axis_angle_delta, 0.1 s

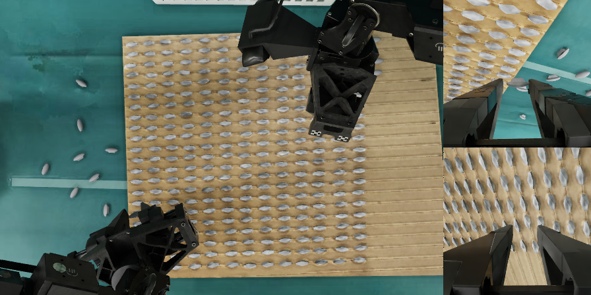R 81 -106 71, -35 5 -94, 92 -20 -35, 15. L -68 145 62, 38 17 -91, -42 91 0, 17. Camera -5 10 686, 5 3 -100, 1 -100 -3

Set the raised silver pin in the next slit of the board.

right position: -2.2 3.0 1.4; rotation: 0.42 0.80 -0.44 7.0; gripper: 1.6
left position: 0.9 -2.8 0.4; rotation: 0.04 -0.15 -0.99 11.0; gripper: 1.3
